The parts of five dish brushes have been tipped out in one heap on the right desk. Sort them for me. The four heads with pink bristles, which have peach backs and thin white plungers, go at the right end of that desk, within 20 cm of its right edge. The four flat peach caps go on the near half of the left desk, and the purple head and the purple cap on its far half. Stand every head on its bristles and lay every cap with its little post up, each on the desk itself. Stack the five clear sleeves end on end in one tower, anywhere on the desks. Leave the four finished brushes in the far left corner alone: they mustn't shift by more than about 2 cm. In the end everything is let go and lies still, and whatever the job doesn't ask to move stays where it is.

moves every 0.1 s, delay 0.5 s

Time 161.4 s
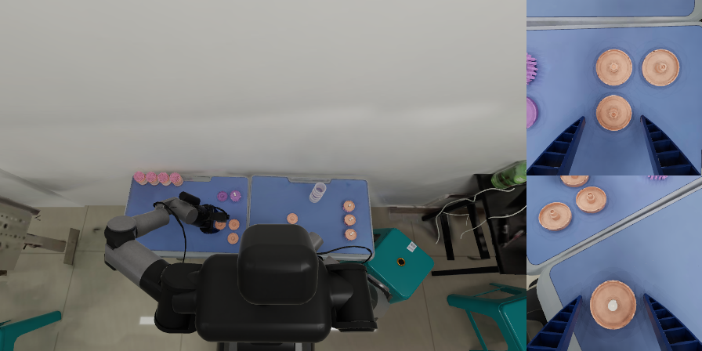C570 R511836297448579531552500586065e594755234 L454832312537593500501500400065e399719276

R502494500
R501487499
R500474500
R501465500
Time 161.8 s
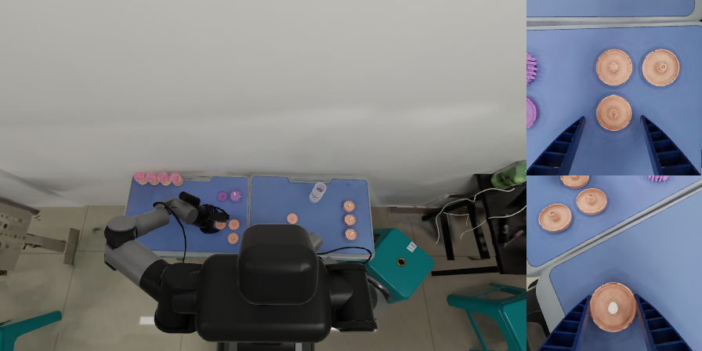C570 R511836297447579532552500586051e593755233 L454832312537593500501500400065e399719276

R501476502
R501493501
R502501499
hold
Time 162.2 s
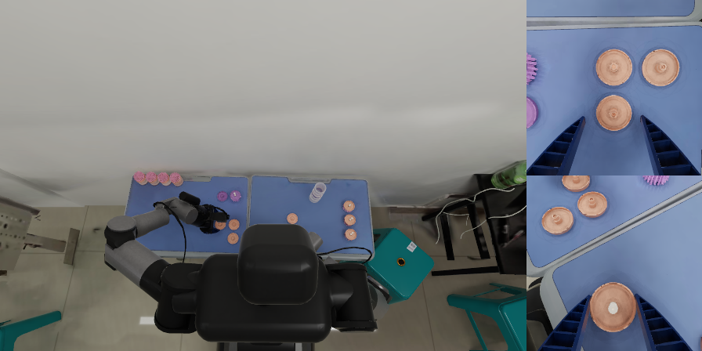C570 R511833297448579531552500586051e594755233 L454832312537593500501500400065e399719276

hold
hold
hold
hold
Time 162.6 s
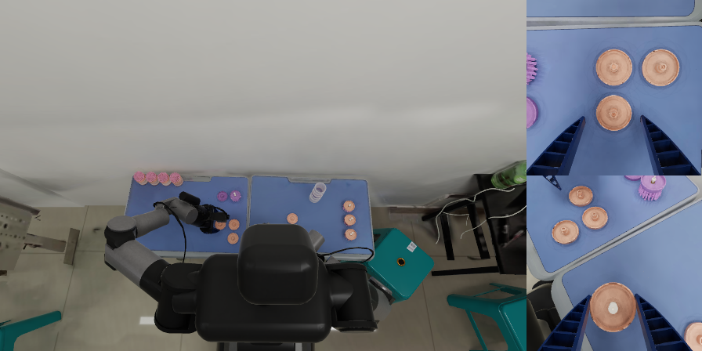C570 R511825297448579532552500586051e596753232 L454832312537593500501500400065e399719276

hold
R513494503
R526488506
R534491509501505500490
R535496509501510500490
R531499505500510500490
R531499506500508500490
R533499507500508500490
R537500507500508499490
R536500507500508500490
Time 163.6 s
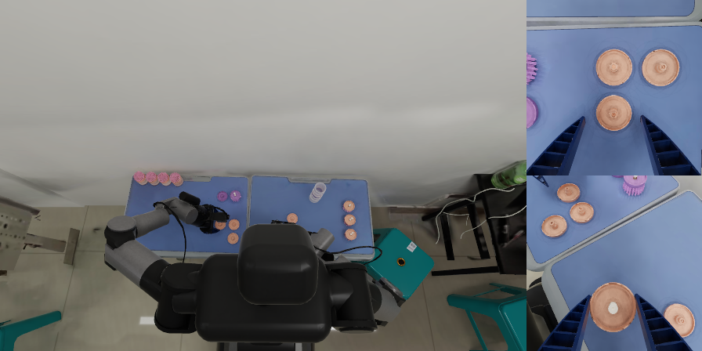C570 R521822300449579534556500583051e602749232 L454832312537593500501500400065e399719276

R536500508500508500490
R538501508500508499490
R537501509500508499490 L510500500500499500466
R536501511500508500490 L521499500500497499466
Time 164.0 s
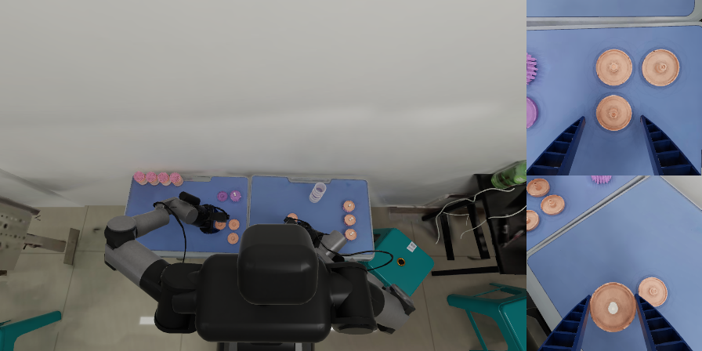C570 R535822303454579540566500575051e607744227 L454832312537593500501500400065e399719276

R536500512500508500490 L529499500500498498479
R537501513500508499490 L531499501500498498500
R535501514500508500490e504495500 L535499501501498498500
R534500515500508500490 L537499500501498498500
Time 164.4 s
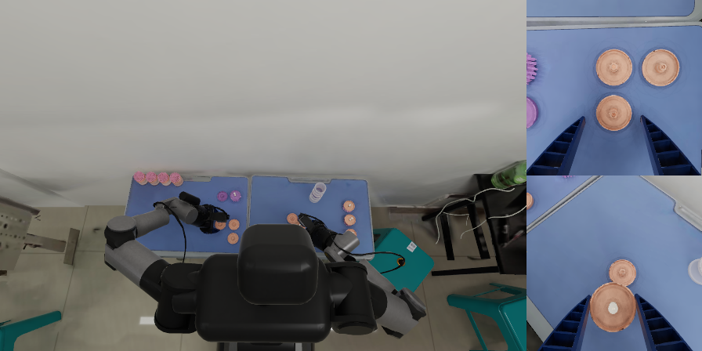C570 R549822307459579545574500567051e612739225 L454832312537593501502500400059e399719277

R534500518500508499490 L537499500500498498500
R533500519500508499490 L536499501500497498500
R533499521501508500490 L537498502501497498500
R532499521501508500490 L538498501501497498500
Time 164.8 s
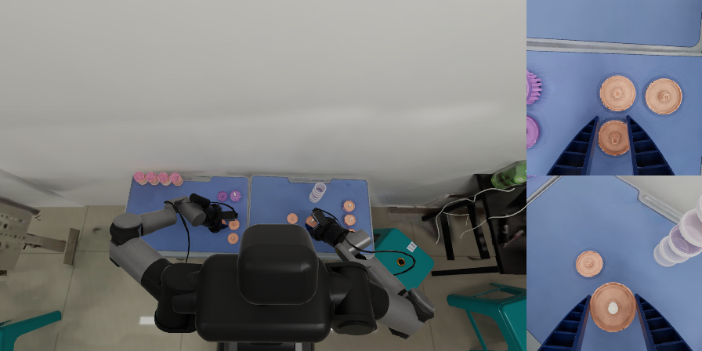C570 R563822312464579550581500559051e616734225 L465832312539592503507500400032e402722279

R532500522500508499490 L538498500500497497500
R530499524500508500490 L538499500500497497500
R529499525501508500490 L536500501500497498500
R529499525501508499490 L536499501500497498500
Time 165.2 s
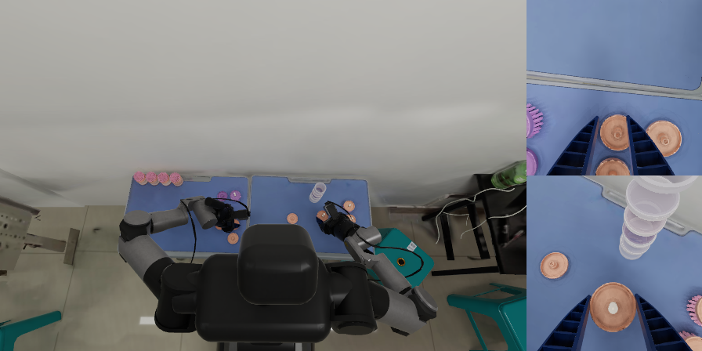C570 R576822319470579553587500549051e617733227 L479832313540591505512500401032e407726282

R528499525500508500490 L536499501501497498500
R527499526500508500490 L536499501501497498500
R529500526501508500490 L537499500500497498500
R528500526501509500490 L536499501500496498500
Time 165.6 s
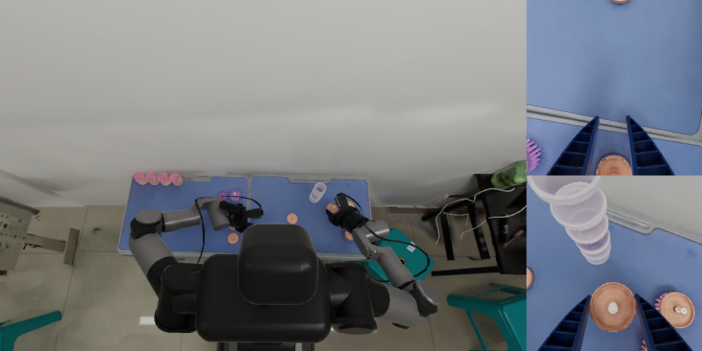C570 R589822328476579556592500538051e619733232 L494831314543590508517500401032e414732285

R527505524500508500490 L537499501500496498500
R524508524500506500490 L538499501500497498500
R522510522500505500490 L536498501500497498500
R511513513501503500490 L532498502500497498500
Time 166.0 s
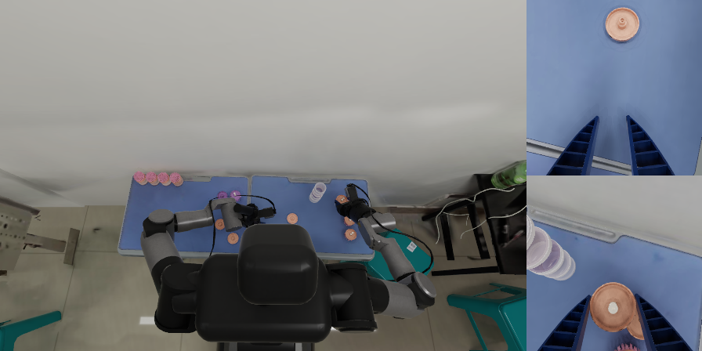C570 R600822338483579559596500527051e618734239 L508831315545589511522501402032e423738286

R503515505 L526498502501497498500
R498517499 L521499502
R499512501 L517500500500499499500
R498510501 L514499500
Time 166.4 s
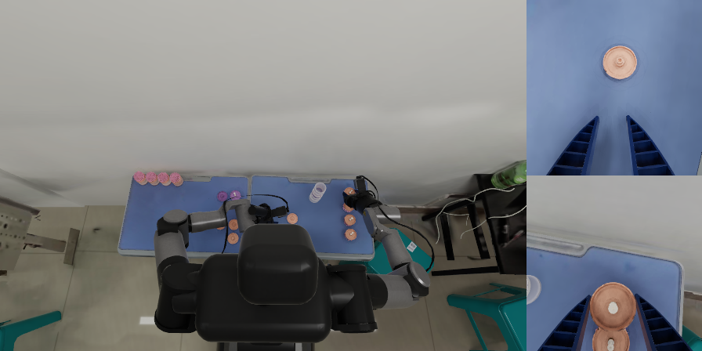C570 R611825348490579560599500517051e616736247 L523831316546588513527500404032e434743287

R498508501 L512498502500498499500
R498506501 L510499502
R499503501 L505500501
R499504501 L502500500
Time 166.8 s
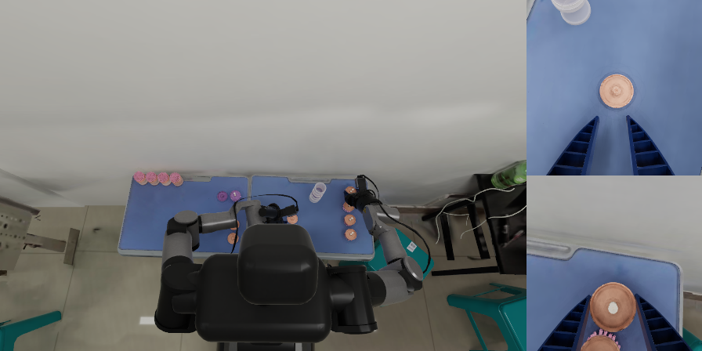C570 R613830350491579561599500515051e614738251 L533831317547587515531500405032e442746287

R498505501
R498506500
R498506501
R498506501
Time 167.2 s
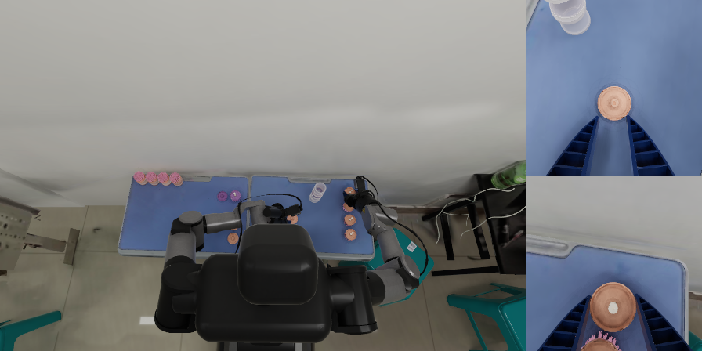C570 R613833350491579561599500515051e612740252 L537830317548586516532499405032e445746287

R498503501
R499501500500500500516
R499501501500500500516
R499501501500500500513
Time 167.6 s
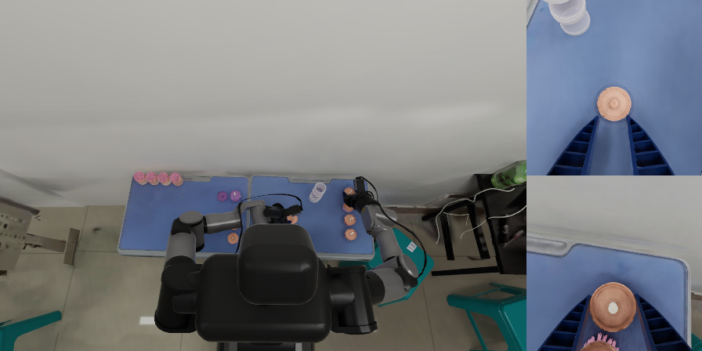C570 R613835350491579561599500515051e611740253 L537831317548586516532499405032e445746287

R498500501
R498500500
R498500500
hold
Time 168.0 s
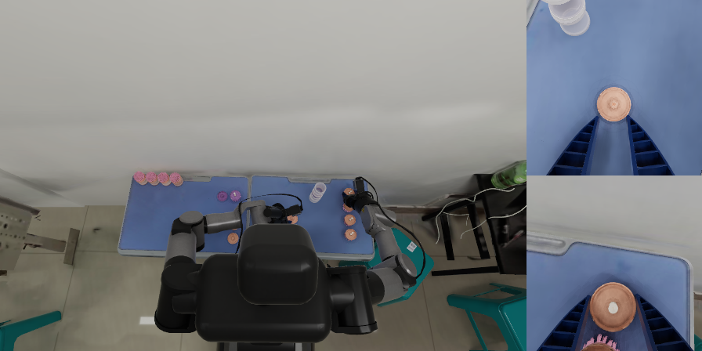C570 R613836350491579561599500515058e611741253 L537830317548586516532499405032e445746287

hold
hold
hold
hold
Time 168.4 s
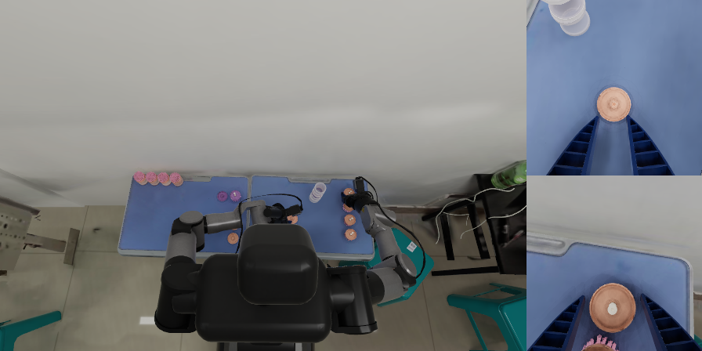C570 R613836350491579561599499515065e611741253 L537830317548586516532499405032e446746287

L505511502500500501540
L510522503501500501540
L511522501500501500526
L509519500500501500507
L506514501
L505510499
L502506499499500501460
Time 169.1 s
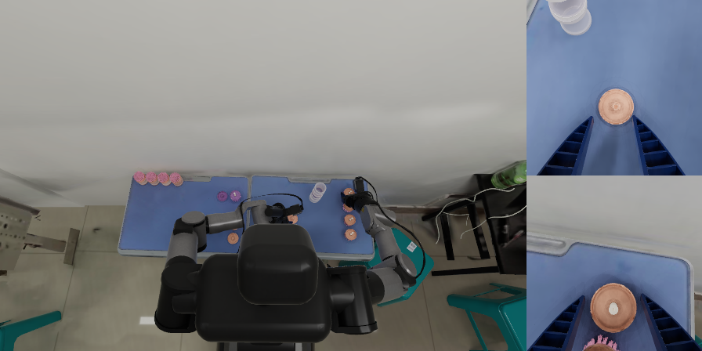C570 R613836350491579561599499515065e611741253 L539833318548586517533500406055e448747286

L501502498499500501460
L500500499500500500460
L499501499500500500460
L499501499500500500460
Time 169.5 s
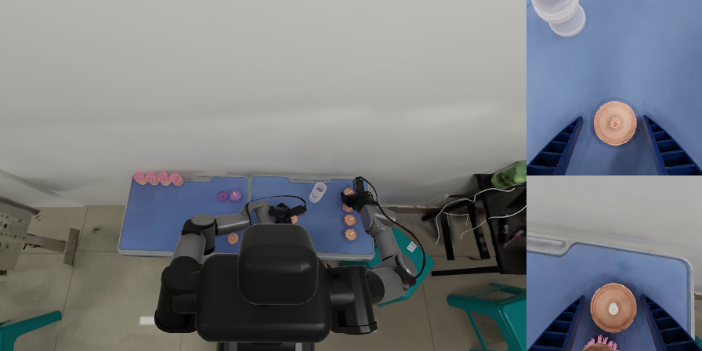C570 R613836350491579561599499515065e611741253 L542840319548586517532501405071e455749285

L499501499500500500460
R500492498 L499495499
R500483497 L499488499
R503472495 L499475500
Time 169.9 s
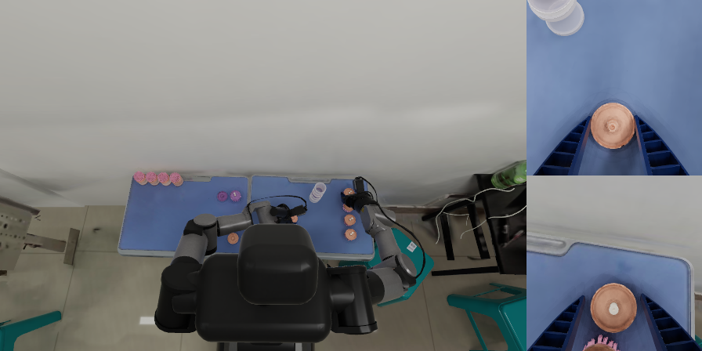C570 R613836350491579561599500515065e611741253 L543841319547587516533500405051e456749285

R503466493 L500465501
R502478495 L501476502e491489511
R501493498 L501492502e497493507
L498501499
